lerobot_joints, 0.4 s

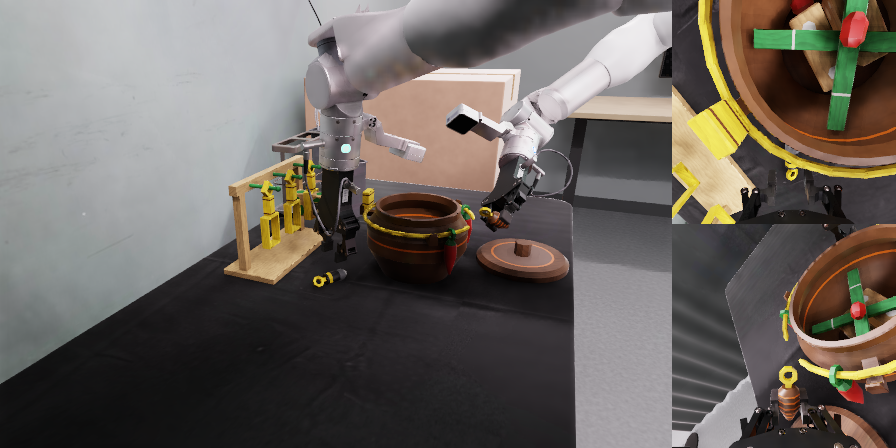R joints 68 56 -103 -94 90 17 35, 359 -49 91, 2 91 -42, 70 -31 -64, 21. L joints -87 2 118 -34 -20 -1 -65, 579 95 61, 11 -7 -99, -87 48 -13, 30. Camera 275 695 364, 42 -83 -37, -90 -44 -2
{"right_j1.pos": 67.7, "right_j2.pos": 55.8, "right_j3.pos": -102.9, "right_j4.pos": -94.2, "right_j5.pos": 90.4, "right_j6.pos": 16.6, "right_j7.pos": 34.8, "right_grip.pos": 29, "left_j1.pos": -87.4, "left_j2.pos": 1.6, "left_j3.pos": 118.3, "left_j4.pos": -33.6, "left_j5.pos": -20.4, "left_j6.pos": -0.9, "left_j7.pos": -65.0, "left_grip.pos": 42}

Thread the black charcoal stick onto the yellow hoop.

{"right_j1.pos": 56.0, "right_j2.pos": 54.5, "right_j3.pos": -98.4, "right_j4.pos": -98.8, "right_j5.pos": 102.5, "right_j6.pos": 6.6, "right_j7.pos": 28.5, "right_grip.pos": 0, "left_j1.pos": -87.4, "left_j2.pos": 1.6, "left_j3.pos": 118.3, "left_j4.pos": -33.6, "left_j5.pos": -20.4, "left_j6.pos": -0.9, "left_j7.pos": -65.0, "left_grip.pos": 43}
